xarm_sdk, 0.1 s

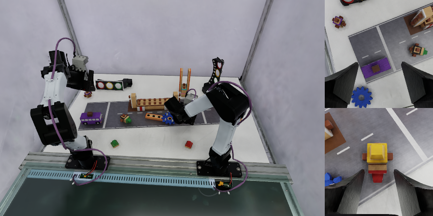R 297 -178 38, 78 -36 -51, -42 -91 -1, 55. L 288 349 238, 76 -20 -62, -26 -97 -1, 80. Camera -459 -83 819, 72 5 -69, 6 -100 -1
right.set_servo_cartesian([297.3, -177.5, 37.6, -179.0, -59.6, -25.8])
right.set_gripper_position(534)
left.set_servo_cartesian([288.5, 349.2, 238.1, -179.4, -51.6, -15.3])
left.set_gripper_position(776)

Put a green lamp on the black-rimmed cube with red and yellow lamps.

right.set_servo_cartesian([304.2, -177.5, 30.8, -178.5, -60.0, -25.9])
right.set_gripper_position(525)
left.set_servo_cartesian([288.4, 349.2, 237.9, -179.4, -51.5, -15.3])
left.set_gripper_position(777)
